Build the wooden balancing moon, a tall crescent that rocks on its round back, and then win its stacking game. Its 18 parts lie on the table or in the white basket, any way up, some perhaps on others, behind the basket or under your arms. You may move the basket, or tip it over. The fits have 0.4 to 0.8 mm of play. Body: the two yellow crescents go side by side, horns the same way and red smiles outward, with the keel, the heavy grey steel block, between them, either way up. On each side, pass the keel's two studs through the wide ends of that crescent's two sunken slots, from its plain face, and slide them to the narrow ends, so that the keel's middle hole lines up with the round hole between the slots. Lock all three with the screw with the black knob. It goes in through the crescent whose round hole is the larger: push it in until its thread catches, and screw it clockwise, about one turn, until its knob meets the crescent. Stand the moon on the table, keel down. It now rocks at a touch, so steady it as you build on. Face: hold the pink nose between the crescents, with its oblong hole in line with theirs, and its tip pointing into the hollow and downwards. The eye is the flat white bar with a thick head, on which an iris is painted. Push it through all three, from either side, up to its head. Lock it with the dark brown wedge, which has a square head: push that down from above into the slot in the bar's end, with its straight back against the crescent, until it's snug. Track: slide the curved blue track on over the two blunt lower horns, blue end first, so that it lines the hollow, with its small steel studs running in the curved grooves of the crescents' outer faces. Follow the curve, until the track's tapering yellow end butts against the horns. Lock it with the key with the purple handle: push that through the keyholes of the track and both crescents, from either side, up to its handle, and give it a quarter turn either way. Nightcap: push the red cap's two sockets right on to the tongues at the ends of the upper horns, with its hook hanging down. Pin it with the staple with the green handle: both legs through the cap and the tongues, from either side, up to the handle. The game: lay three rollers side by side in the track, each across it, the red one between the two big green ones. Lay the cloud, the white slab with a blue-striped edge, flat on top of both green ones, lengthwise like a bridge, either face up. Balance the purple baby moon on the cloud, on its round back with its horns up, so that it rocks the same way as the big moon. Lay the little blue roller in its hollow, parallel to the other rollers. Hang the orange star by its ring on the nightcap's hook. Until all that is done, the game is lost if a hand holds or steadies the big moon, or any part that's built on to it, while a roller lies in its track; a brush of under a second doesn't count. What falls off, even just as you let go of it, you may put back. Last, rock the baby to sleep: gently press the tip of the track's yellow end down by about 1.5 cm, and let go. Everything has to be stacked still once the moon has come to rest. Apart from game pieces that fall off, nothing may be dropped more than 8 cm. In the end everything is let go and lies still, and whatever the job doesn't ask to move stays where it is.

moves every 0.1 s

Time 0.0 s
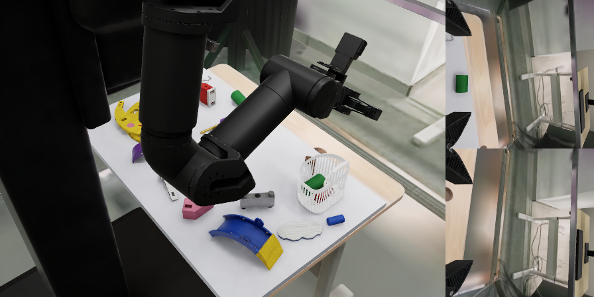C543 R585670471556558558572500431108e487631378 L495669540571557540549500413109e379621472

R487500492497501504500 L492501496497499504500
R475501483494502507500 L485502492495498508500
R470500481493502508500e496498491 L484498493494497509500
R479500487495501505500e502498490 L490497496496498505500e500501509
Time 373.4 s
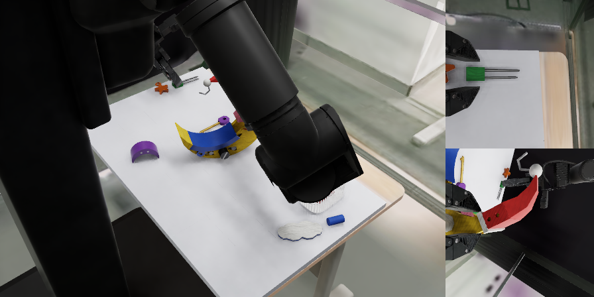C543 R521679492476515596585456528034e530617371 L462722566537589526557500418042e397590547

L502507502
L502506501
L501503501
hold
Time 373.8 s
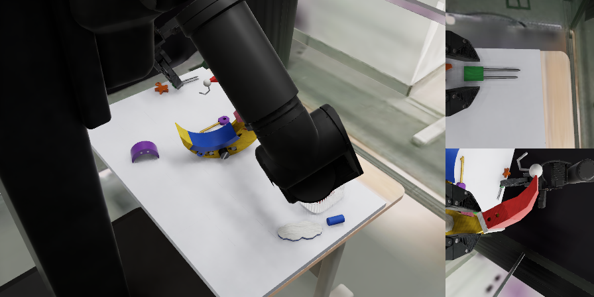C543 R521679492476515596585456528034e530617371 L462724566537589526557500418042e398591547

hold
hold
L500500500500500499460
L500500500500500499460
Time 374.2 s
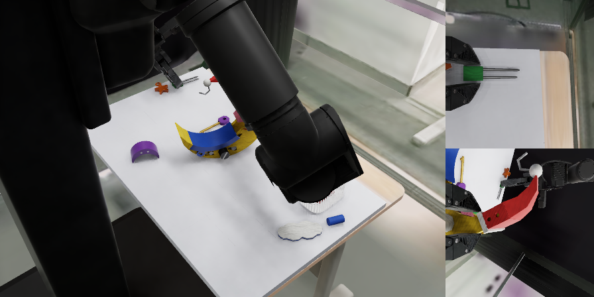C543 R521679492476515596585456528034e530617371 L463724566538589526557500418028e398591547

L499500500500500500469
L499500501500500501477
L499500501500500501477
L500500500500500500477
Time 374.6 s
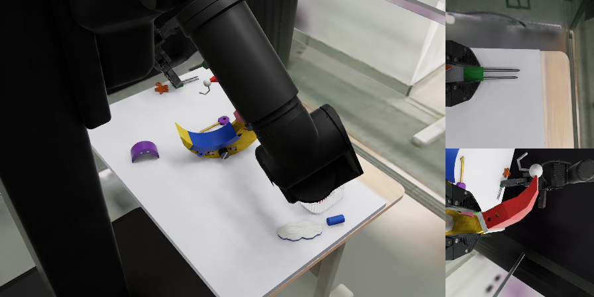C543 R521679492476515596585456528034e530617371 L463724567538589526557500418024e398591547

hold
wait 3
L500487499500501500490
L501473498499502501490
L507471497497507501490
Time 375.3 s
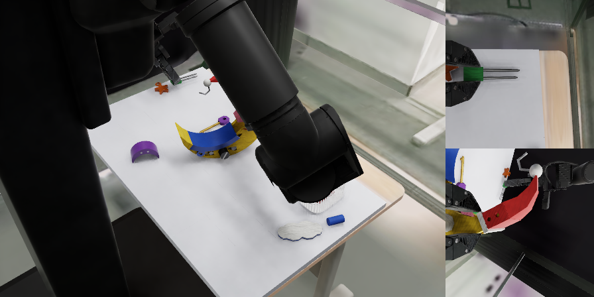C543 R522679492476515596585456528034e530617371 L462719565537590523555499416024e396587548

L515475493495513500490
L518478490494515500490
L518479490494516501490
L518480489494517501490
